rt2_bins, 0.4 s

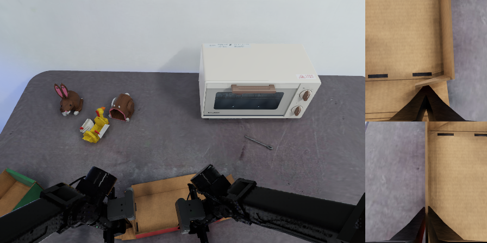R 201 -9 30, -8 58 -81, 98 18 3, 2. L 201 133 35, 4 -41 -91, -99 -15 3, 0. Camera 3 -5 739, 62 -1 -79, -1 -100 1

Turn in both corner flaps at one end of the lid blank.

0 128 128 128 128 128 128 255 128 128 128 129 127 129 255
